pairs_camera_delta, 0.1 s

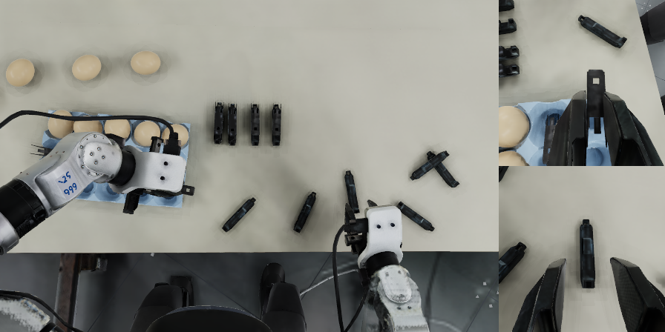R 180 70 838, -14 -70 70, 99 -12 8, 33. L -109 33 774, 59 25 77, -16 97 -19, 13. Camera 864, 6 -17 -98

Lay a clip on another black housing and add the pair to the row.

R: position x=+1 y=+0 z=+4 rotation rx=+0.3 ry=+0.0 rz=+0.0 grip=-6 | L: position x=+0 y=+0 z=+0 rotation rx=-0.1 ry=+0.1 rz=+0.0 grip=-13
